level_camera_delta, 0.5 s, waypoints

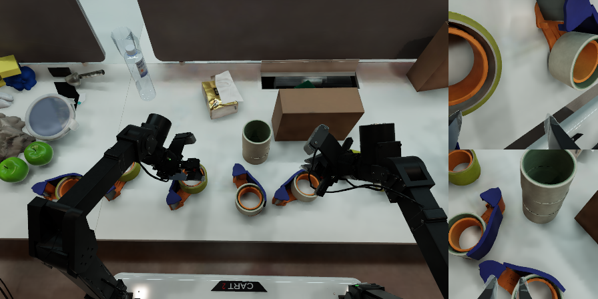R 190 644 309, -57 72 40, 59 2 81, 16. L -108 749 320, 54 84 -5, 81 -53 -25, 58. Camera 852, -2 88 48, 100 3 0

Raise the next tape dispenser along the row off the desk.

R500500500499501500499 L562503530553550479501
